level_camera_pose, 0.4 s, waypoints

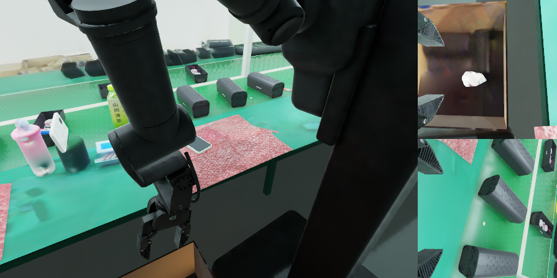R 408 364 1053, -59 63 50, 66 2 75, 101. L -111 537 329, -18 98 -7, 86 19 47, 72. Camera 552, 0 55 83, 100 0 0
R602591513441563550566502575101 L472634332482598493586519547072

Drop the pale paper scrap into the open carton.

R594597522447573544565502576085 L469629344482598498587517546072
